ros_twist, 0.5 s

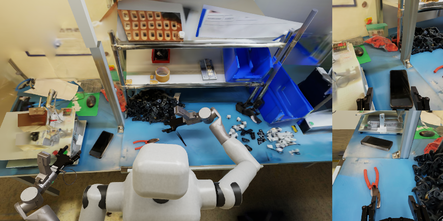R 433 -20 125, 1 89 -45, 100 0 3, 59. L 258 450 193, 90 -34 -27, -35 -94 -1, 70. Camera -140 -3 1133, 56 -2 -83, -2 -100 1

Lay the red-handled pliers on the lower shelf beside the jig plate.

right_twist: {linear: {x: -0.063, y: 0.091, z: -0.110}, angular: {x: -0.05, y: 0.01, z: 0.51}}
right_gripper: {position: 0.061}
left_twist: {linear: {x: 0.000, y: 0.000, z: 0.000}, angular: {x: 0.00, y: 0.00, z: 0.00}}
left_gripper: {position: 0.070}
